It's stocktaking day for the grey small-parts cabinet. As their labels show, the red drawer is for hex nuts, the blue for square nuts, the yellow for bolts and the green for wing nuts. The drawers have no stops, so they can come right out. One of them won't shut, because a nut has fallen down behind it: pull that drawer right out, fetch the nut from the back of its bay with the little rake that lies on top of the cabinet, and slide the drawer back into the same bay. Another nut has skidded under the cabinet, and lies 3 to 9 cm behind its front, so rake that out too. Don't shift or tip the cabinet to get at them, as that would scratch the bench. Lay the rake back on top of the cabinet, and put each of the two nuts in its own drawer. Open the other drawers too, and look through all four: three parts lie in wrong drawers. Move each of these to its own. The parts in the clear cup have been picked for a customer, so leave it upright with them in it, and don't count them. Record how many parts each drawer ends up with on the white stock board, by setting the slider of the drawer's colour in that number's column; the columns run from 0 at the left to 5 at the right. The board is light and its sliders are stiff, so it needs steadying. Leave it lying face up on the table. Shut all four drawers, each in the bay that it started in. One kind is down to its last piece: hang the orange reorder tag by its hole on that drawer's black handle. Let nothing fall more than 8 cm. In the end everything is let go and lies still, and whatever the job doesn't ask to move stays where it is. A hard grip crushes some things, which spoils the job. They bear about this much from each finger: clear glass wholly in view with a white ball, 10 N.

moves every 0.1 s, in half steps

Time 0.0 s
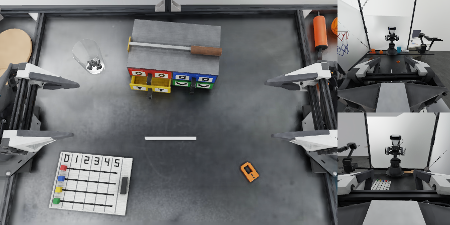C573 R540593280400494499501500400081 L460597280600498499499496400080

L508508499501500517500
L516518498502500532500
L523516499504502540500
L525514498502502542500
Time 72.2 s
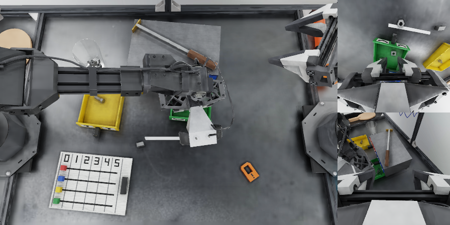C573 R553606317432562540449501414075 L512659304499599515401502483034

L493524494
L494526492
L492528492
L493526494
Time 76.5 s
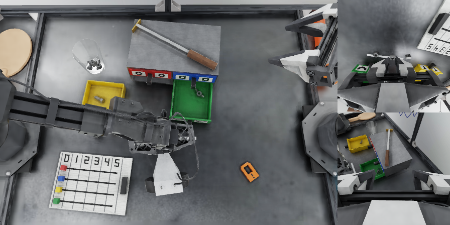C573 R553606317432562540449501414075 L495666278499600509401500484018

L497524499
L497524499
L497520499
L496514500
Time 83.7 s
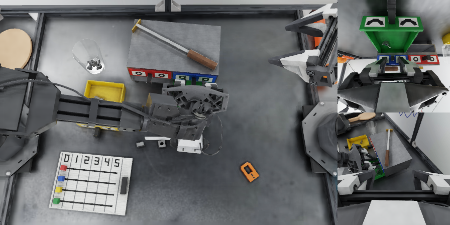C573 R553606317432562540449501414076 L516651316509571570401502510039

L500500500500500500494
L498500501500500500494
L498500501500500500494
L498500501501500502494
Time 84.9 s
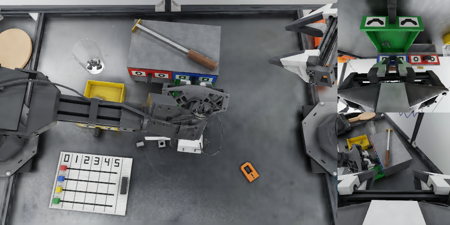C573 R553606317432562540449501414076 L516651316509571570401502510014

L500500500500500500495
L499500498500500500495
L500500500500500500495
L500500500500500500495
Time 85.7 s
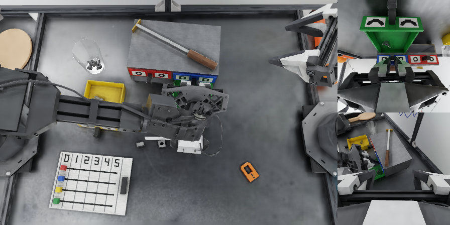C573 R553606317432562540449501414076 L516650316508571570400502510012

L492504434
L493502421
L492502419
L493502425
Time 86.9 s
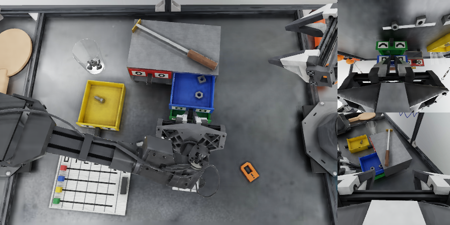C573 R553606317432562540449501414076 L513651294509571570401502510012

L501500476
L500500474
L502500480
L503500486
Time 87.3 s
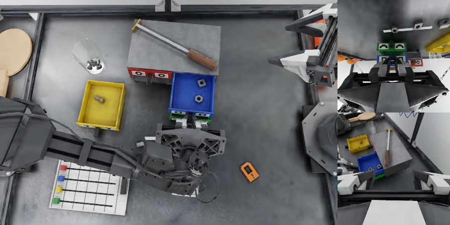C573 R553606317432562540449501414076 L513651291509571570401502510012

L502500490
L503500492
L503498492
L502500490
L503498492
L501500493
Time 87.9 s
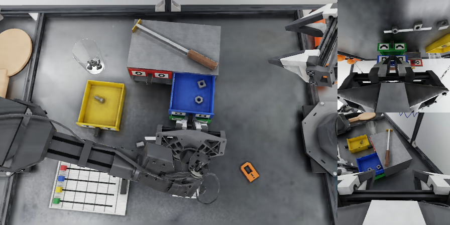C573 R553606317432562540449501414076 L513651291508571570401502510012

hold
hold
hold
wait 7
L501500502500500500529
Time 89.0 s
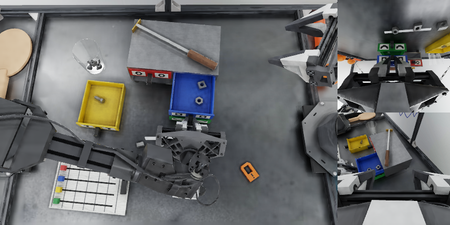C573 R553606317432562540449501414076 L513651290509571570401502510017

L501500502500500500529
L501500502500500500518
hold
hold
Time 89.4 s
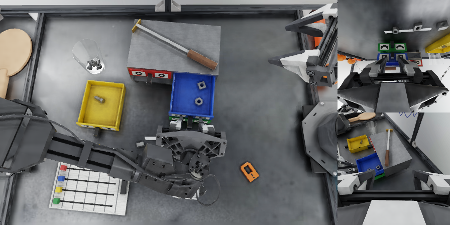C573 R553606317432562540449501414076 L513651290509571570401502510040

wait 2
L493460499
L486420493
L469418513
L453434533
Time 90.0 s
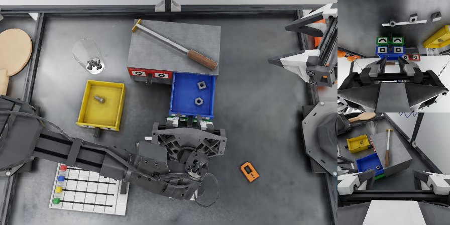C573 R553606317432562540449501414076 L510642291509571570401502510040

L444460547
L438482560500500500506
L437492567500498500506
L439500562
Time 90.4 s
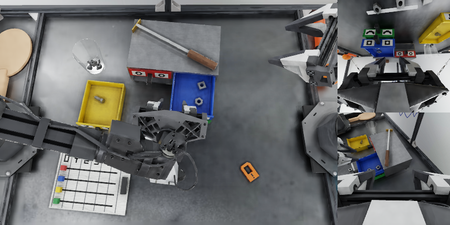C573 R553606317432562540449501414076 L501639299509571570401502511045

L438512560
L438524558
L441528557
L452530552
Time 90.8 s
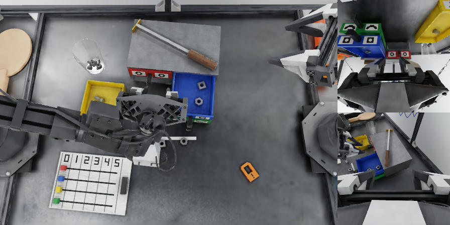C573 R553606317432562540449501414076 L492643309509571570401502511045

L463530546
L470528538
L474522532
L481514521
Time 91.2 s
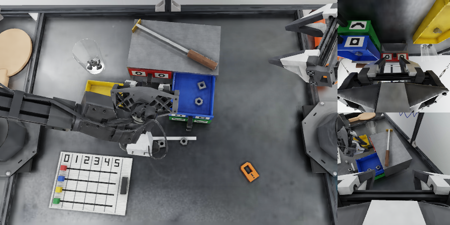C573 R553606317432562540449501414076 L488647314510571570401502511045

L488512518
L490514517
L491514519
L491518519
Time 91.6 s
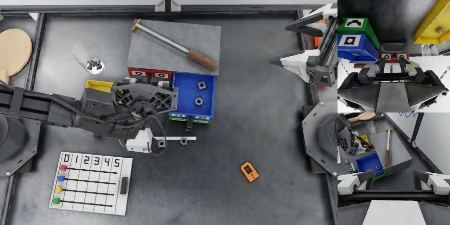C573 R553606317432562540449501414076 L488648316511571570401504511045

L491522519
L490526517
L488526514
L489520511
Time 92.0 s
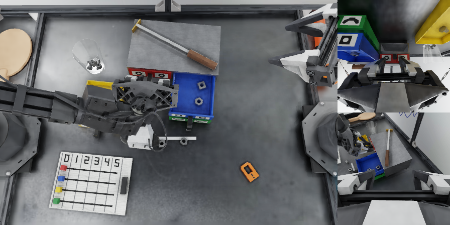C573 R553606317432562540449501414076 L489649318511571570401504511045

L488516507
L487516505
L485516506
L487516505
L491512504
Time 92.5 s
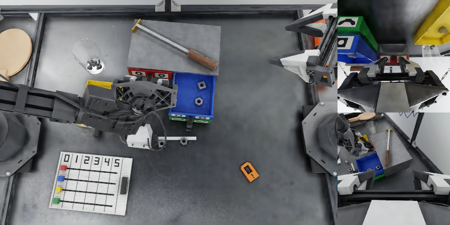C573 R553606317432562540449501414076 L488651319510571570401503511045

L495508504
L496502502
hold
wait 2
L500500500500500500495
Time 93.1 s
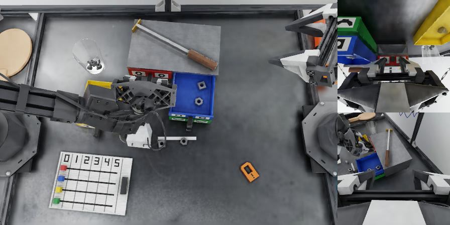C573 R553606317432562540449501414076 L487651319509571570401502510044

L500502500500500500495
L500502500500500500494
L500502500500500500494
L500500500500500500494
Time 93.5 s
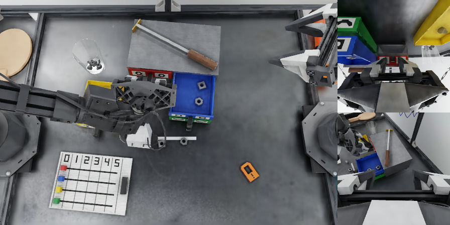C573 R553606317432562540449501414076 L487651319509571570401502510036

L500500500500500500494
L500500500500500500494
L500500500500500500494
L500500500501500502494
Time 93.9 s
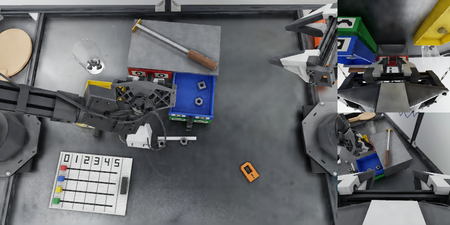C573 R553606317432562540449501414076 L487651319509571570401502510028

L500500500500500500494
L500500500500500500494
L500498500500500500494
L500498500500500500494
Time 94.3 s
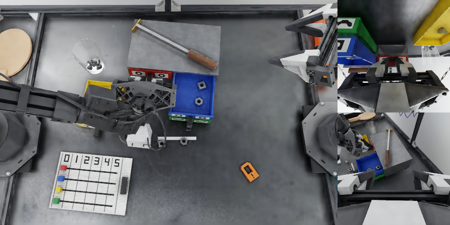C573 R553606317432562540449501414076 L487652319509571570401502510021

L502498499500502500494
L500498500500500500494
L500498500500500500494
L500498500500500500495
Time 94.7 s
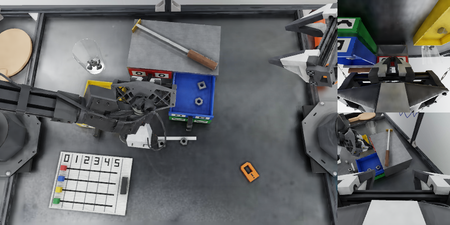C573 R553606317432562540449501414076 L487652319509571570401502510012

L502498499499500498495
L502498499499500498495
L500498500500500500495
L498500486500500500507
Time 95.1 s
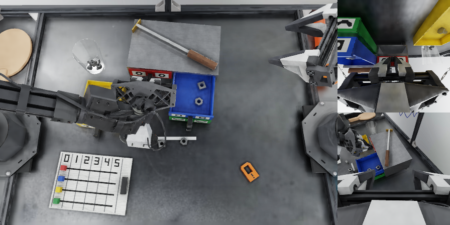C573 R553606317432562540449501414076 L487652319509571570401502510012

L496500474
L493502453
L493502436
L493502425
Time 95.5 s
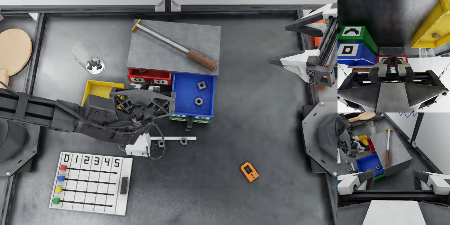C573 R553606317432562540449501414076 L486652313508570571400502510012

L493500425
L490500430
L492500440
L493500453
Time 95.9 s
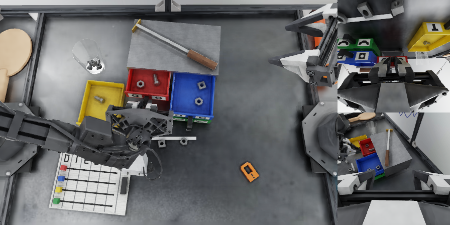C573 R553606317432562540449501414076 L485652302508571570401502510012

L498498470
L500498474
L498500475
L500500474
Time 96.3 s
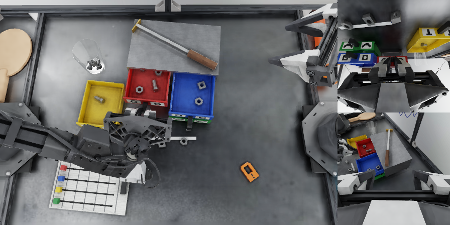C573 R553606317432562540449501414076 L484652298509571570401502511012

L501498476
L502498478
L502498478
L500500480
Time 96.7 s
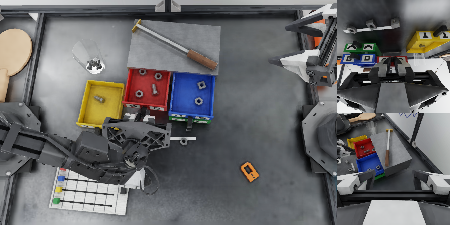C573 R553606317432562540449501414076 L484652295509571570401501511012

L500500485
L502502490
L503500492
L502500495
L502500495
L504500494
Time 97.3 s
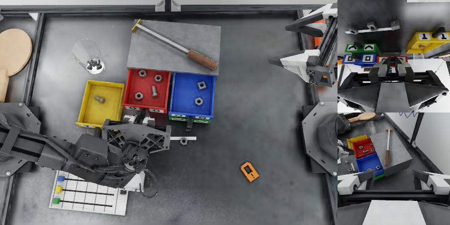C573 R553606317432562540449501414076 L484652294509571570401502511012

L504500494
hold
hold
hold
hold
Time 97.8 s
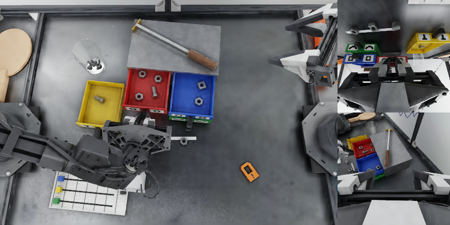C573 R553606317432562540449501414076 L484652294508571570401502510012

L500502500501502502529
L500500500501502502529
L501500497500502500518
hold
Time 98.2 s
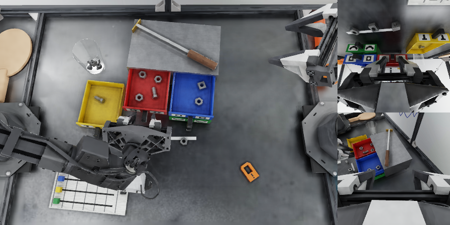C573 R553606317432562540449501414076 L484652294509571570401502510039

hold
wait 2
L500464496486500504500
L500430489470500506500
L519416514460498502500
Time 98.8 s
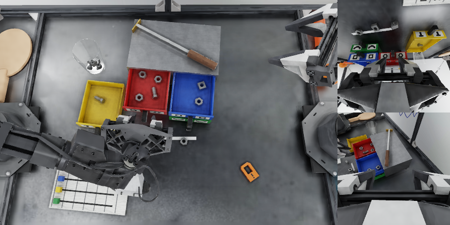C573 R553606317432562540449501414076 L484646291507578562401499513040

L534426546457494501500
L543446567460492502500
L541456567466492501500
L536468554472496501500
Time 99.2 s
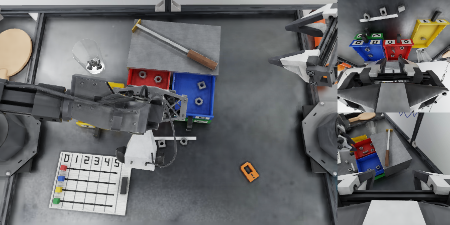C573 R553606317432562540449501414076 L491637302504590544401499511040

L523484534481496501500
L520488526483496501500
L519488525485498500500
L520488526485498500500
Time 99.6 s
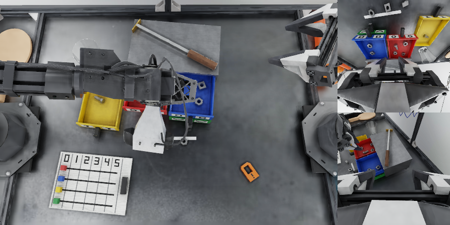C573 R553606317432562540449501414076 L495635305503593536401499511040

L515490526487498501500
L514492522489498500500
L511492517491498499500
L511490517491498499500
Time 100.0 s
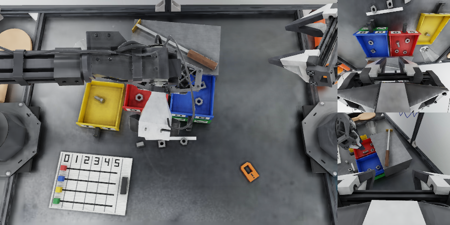C573 R553606317432562540449501414076 L497633309502595530401499511040

L510492518491498499500
L510494518491498499500
L508492514494498500500
L506494508
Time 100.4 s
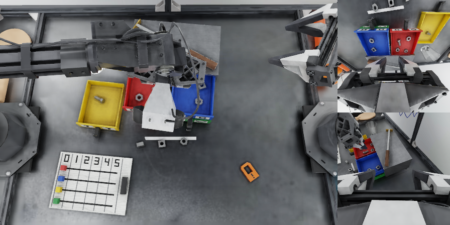C573 R553606317432562540449501414076 L499632311501596527401499511040

L502496504
L502496504
L502496504
L500498504
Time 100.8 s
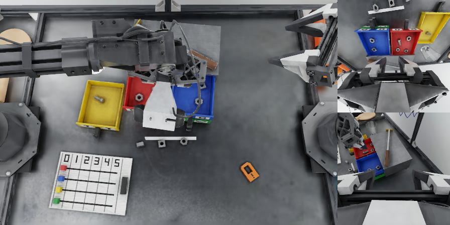C573 R553606317432562540449501414076 L499632311502597526401499511040

hold
hold
hold
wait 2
L485522489493490499494
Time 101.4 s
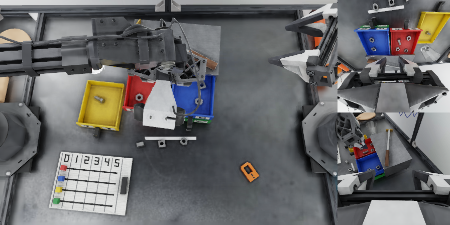C573 R553606317432562540449501414076 L499632312501597526401499510040

L469546478488480496494
L468542481488480498500
L467540483490482498500
L467540483488482498500
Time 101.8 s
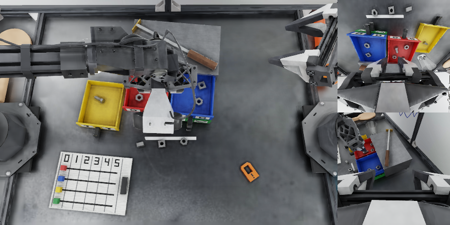C573 R553606317432562540449501414076 L494641308499598519400500499034

L470536484490484496500
L478534490495490498500
L485530495497494499500
L490526496
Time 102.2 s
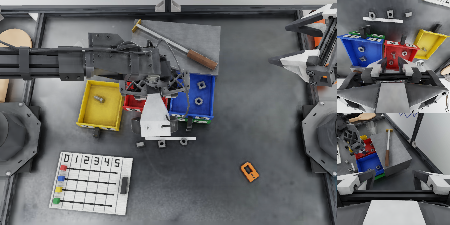C573 R553606317432562540449501414076 L492647307500599516400501494034

L492516497
L490518498
L491522499
L492524497
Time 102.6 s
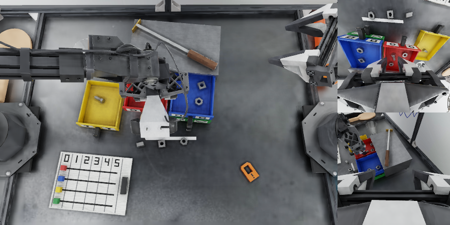C573 R553606317432562540449501414076 L491649307500599515400501494034

L493524499
L492526497
L494526496
L494520496
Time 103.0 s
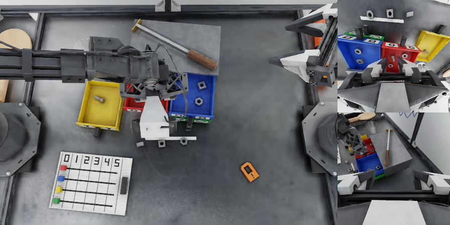C573 R553606317432562540449501414076 L491651307500599515400502493033

L494516496
L494514496
L494514496
L494514496
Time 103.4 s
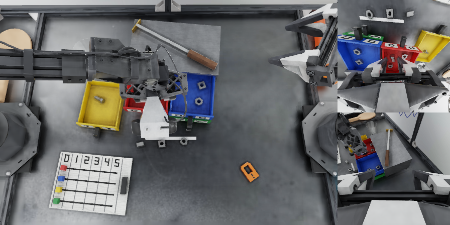C573 R553606317432562540449501414076 L491652307500599515400501493033

L497510497
L498506496
hold
hold
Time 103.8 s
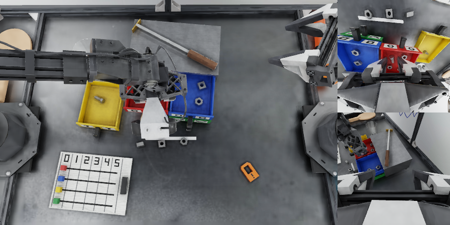C573 R553606317432562540449501414076 L490653307499599515400501492033

hold
hold
hold
L499500498500500500467
L499500498500500500467
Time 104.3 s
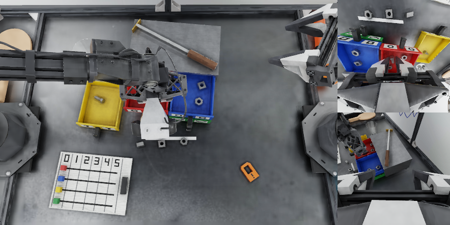C573 R553606317432562540449501414076 L490653307499599515400501492020

L498500501500500500481
L500500500500500500487
L499500503500500500487
L499498503500500500487
L491456499
L483414496498500501490
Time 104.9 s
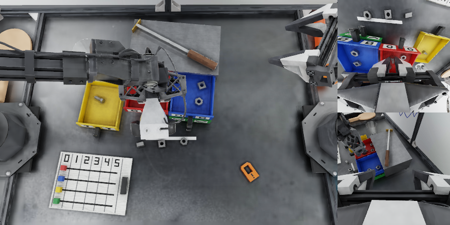C573 R553606317432562540449501414076 L489652306497599515400499492014

L462410492497500499490
L446426490498502494490
L430450488498502494490
L421474487
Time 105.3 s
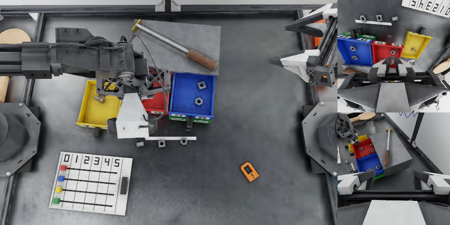C573 R553606317432562540449501414076 L479641304498599513400499492014

L421488487497502497490
L421500487
L426518490
L433536491497500499490
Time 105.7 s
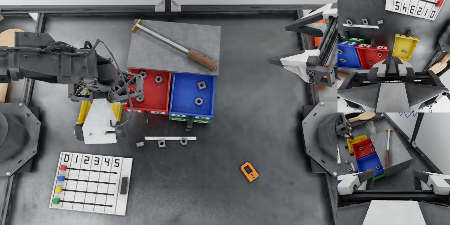C573 R553606317432562540449501414076 L467642301499599511400500493014

L435546490
L439552493498500501490
L443556493
L444558495498500501490
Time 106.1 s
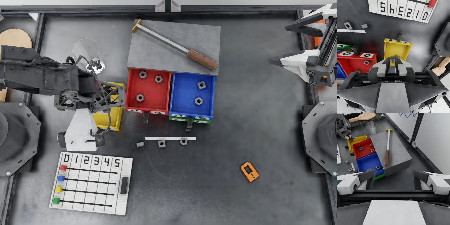C573 R553606317432562540449501414076 L455653298499600510400499495014

L462538498
L472534501
L477538501
L477542501498498501490
